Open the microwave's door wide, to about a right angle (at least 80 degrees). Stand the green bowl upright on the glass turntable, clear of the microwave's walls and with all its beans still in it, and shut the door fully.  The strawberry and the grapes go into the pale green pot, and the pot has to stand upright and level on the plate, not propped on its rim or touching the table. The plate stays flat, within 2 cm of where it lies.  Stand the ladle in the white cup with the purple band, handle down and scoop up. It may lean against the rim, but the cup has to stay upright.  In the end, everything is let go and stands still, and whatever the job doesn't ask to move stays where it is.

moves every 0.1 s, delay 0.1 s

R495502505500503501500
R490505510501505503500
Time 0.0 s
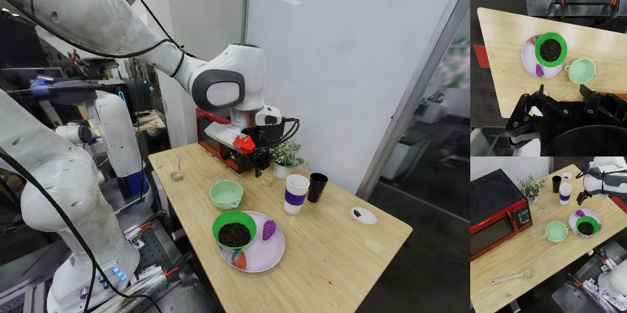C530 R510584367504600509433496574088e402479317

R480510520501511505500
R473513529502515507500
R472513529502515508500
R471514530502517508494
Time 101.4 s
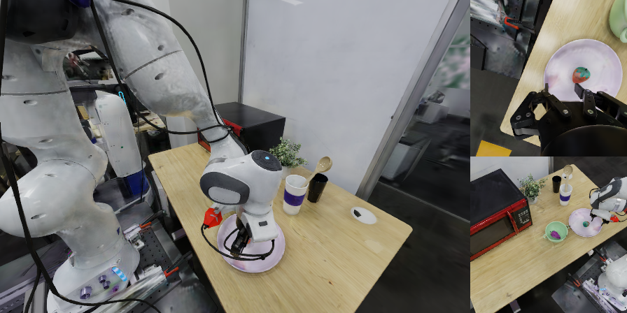C530 R505636336488599508550499586067e434484331

R503496537493511492500
R502495529494510493500
R500500528494509494500
R500505524495508494500
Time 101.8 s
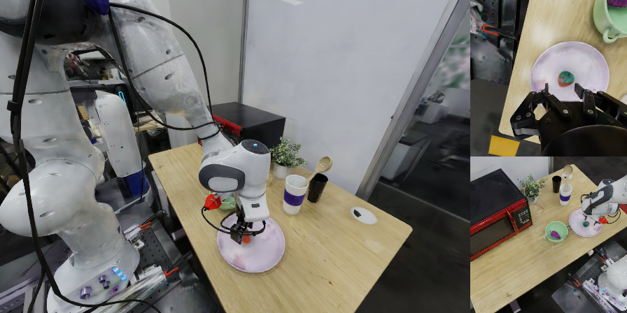C530 R507636347495600504557500582067e434484334

R499515516496506495500
R498525509497504497500
R497527503498503499500
R498525501498502500500
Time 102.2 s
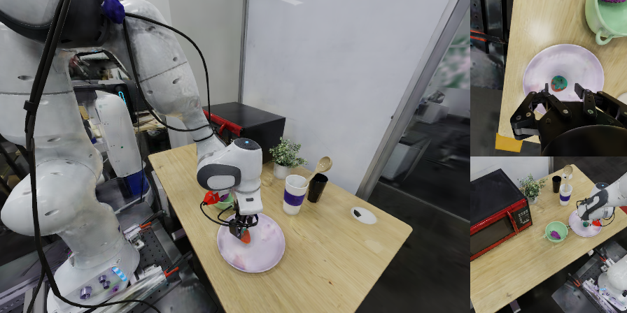C530 R507639352500600502561499579067e436485336

R499517501
R500510503
R501503504
R502500504
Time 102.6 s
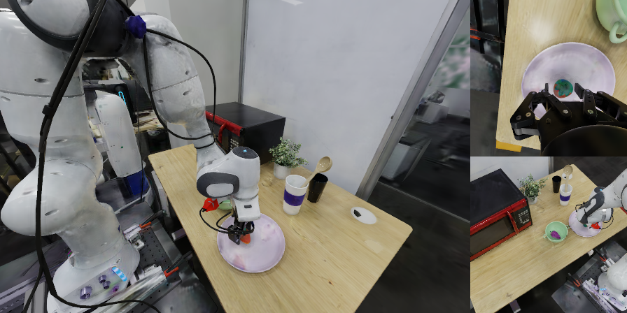C530 R506645351500600500561500579067e440487338

R503499504500503500490
R502499504500503500490
R502500504500502500460
R500501503500501500460
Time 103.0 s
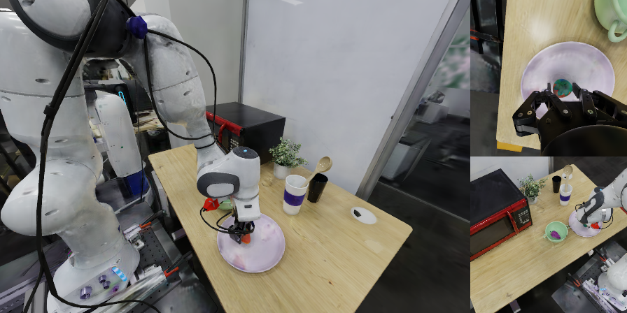C530 R507645351500600500562499579056e441488339

R499501503499501501460
R499501502499500501460
R499495500499500501460
R499489498499500501460
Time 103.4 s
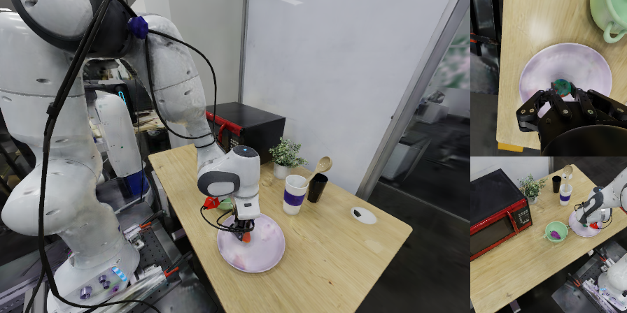C530 R507645353501600501563499578040e440487339

R499473496499500501460
R499457496
R498452496
R496452496
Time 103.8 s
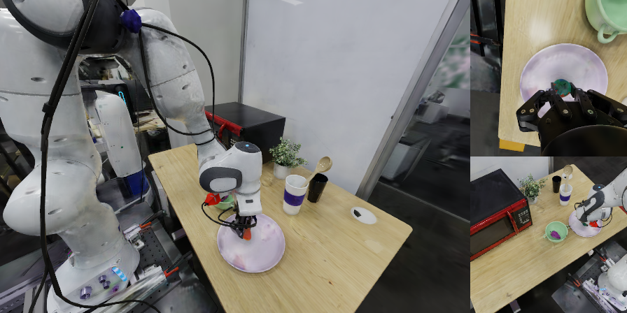C530 R508641353500600500563500577040e437486338

R494465495
R493478494
R491489493
R490495493
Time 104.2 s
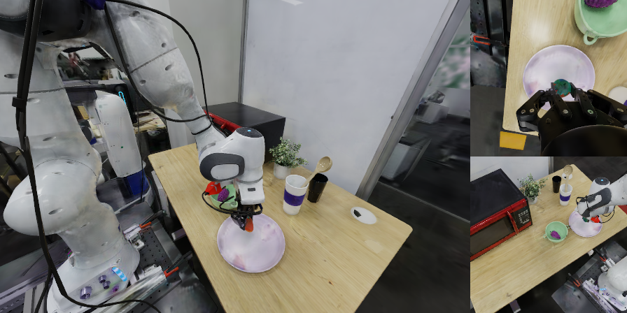C530 R509631354500600501563499577040e430483334

R490496493
R491495493
R493495495
R495494497
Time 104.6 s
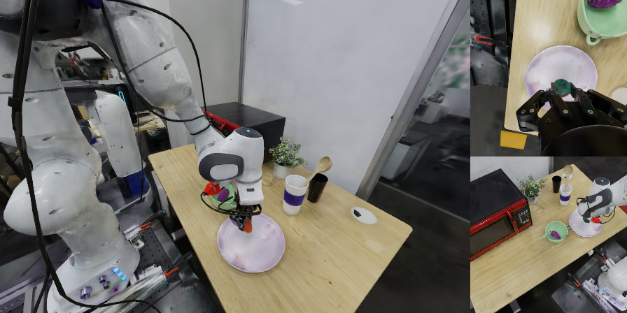C530 R508631352500600500563500578040e429482334

R497496499
R499497500
hold
hold
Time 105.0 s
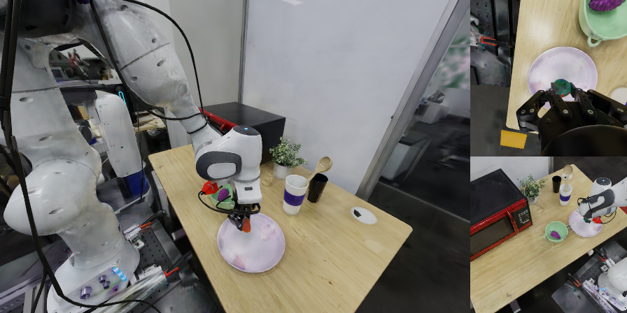C530 R507630352500600500563500578040e427482333

R501502500
R501502500
R501502500
R501502500
R501502500
R501502500
R501502500
R499501509500497500490
R497500518500494500490
R494497532500490500490
R492496542500487500490
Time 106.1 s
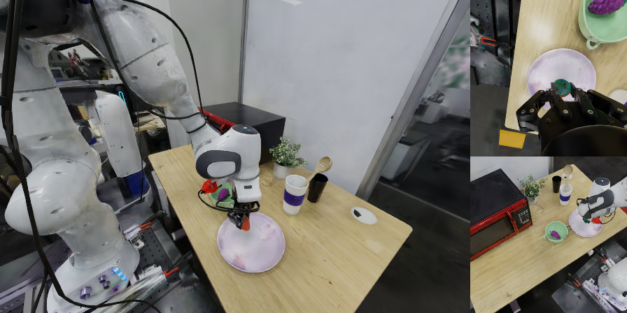C530 R506630354500600500561500580040e427482333

R491494548500486500490
R495493537500489500490
R496492536500489500490
R496491537500489500490
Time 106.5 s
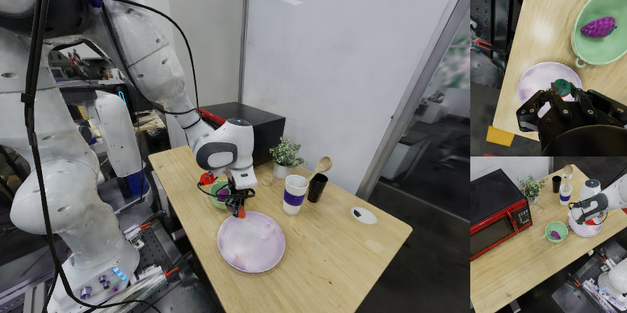C530 R502629367500600500550500587040e426482336

R494490543500487500490
R495492537500489500490
R495492538500488500490
R495492540500487500490
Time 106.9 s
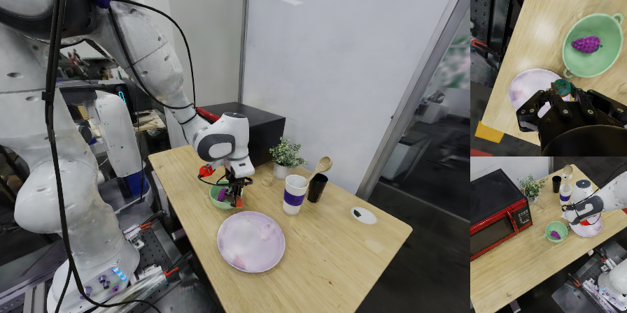C530 R500628378500600500540500592040e425482338

R494492545500486500490
R496494537500488501490
R496495539500487501490
R497496541500486501490
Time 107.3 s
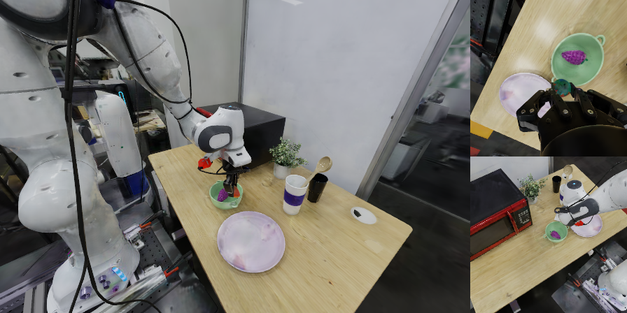C530 R496625389501600500530500595040e424482340

R496496546500484501490
R497497539500487501490
R499503527500483501490
R501508516500479501490
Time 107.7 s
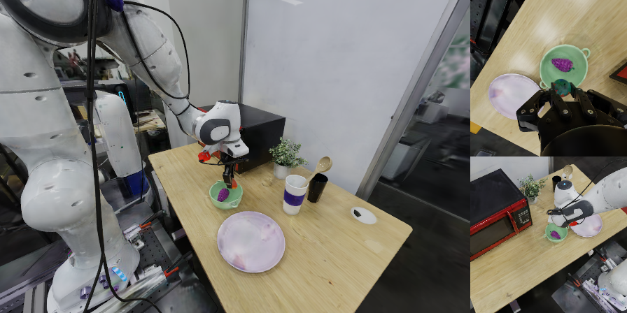C530 R494624400501600500518500598040e425483342

R504522504500480501490
R506532498500484501490
R508534497501489500490
R509535498502492500490
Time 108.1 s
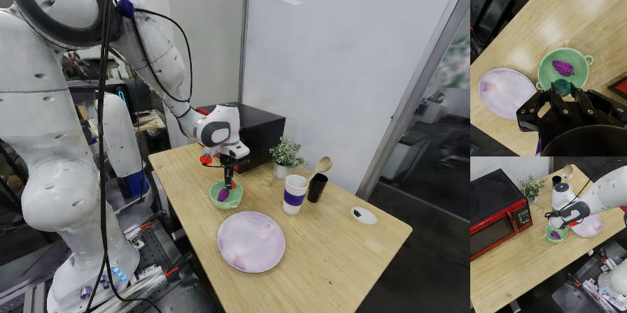C530 R493628401499600498503502600040e427484345

R509532499502495499490
R508527501502496499490
R508522502502497499490
R508518503502497499490
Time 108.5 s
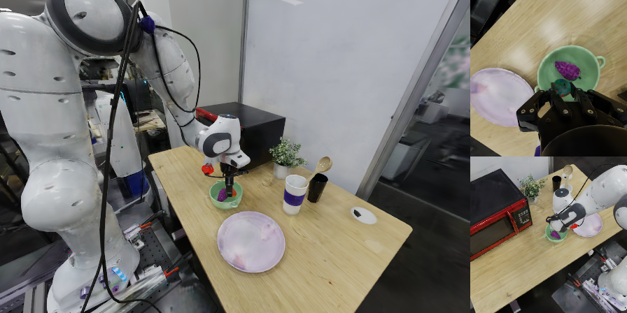C530 R493637400499600498500502600040e433487349

R508515503502497499490
R509511504502497499490
R509510504502497499490
R510510504502497498490
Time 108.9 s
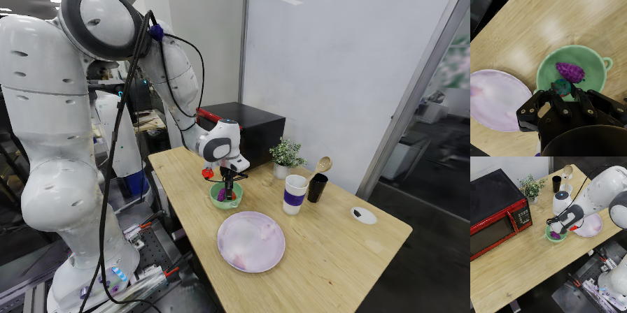C530 R492641400498600498500502600040e436489351

R510511504502497498490
R509511504502497499490
R508508504502498499514
R508505505502498499512
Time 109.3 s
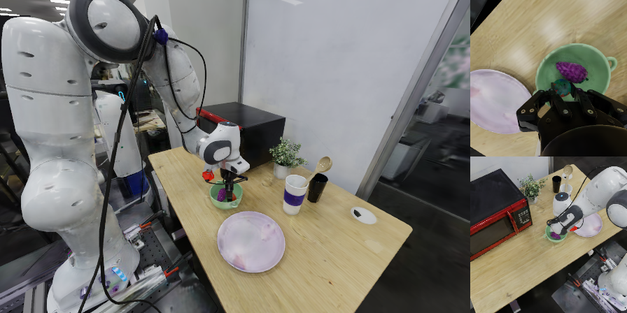C530 R493644400499600498500502600040e437490352

R509503505502498499512
R509502505502498499507
R508502504502498499500
R507502503
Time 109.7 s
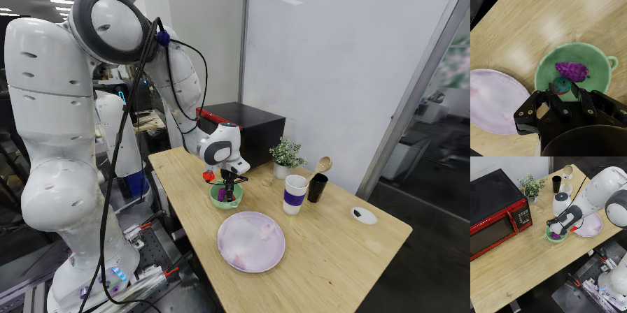C530 R493644400499600499499501600052e438490353

R505502502
R502502501
hold
R499500502
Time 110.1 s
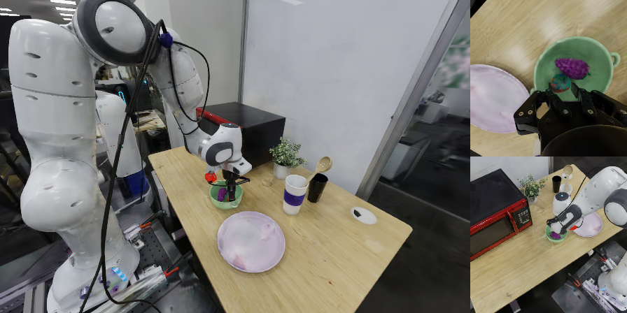C530 R495645400500600500498500600052e439491353

R498499502
R498499502
R498499501
hold
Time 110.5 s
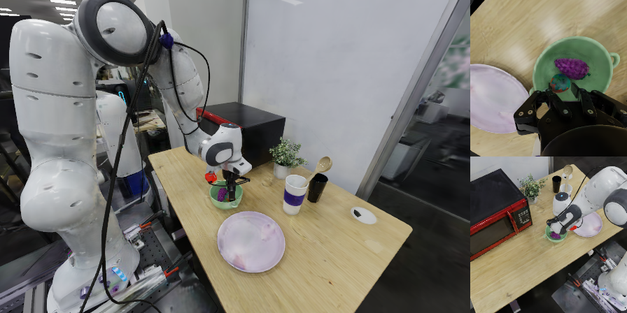C530 R495645401500600500497500600052e439491353

hold
hold
hold
hold
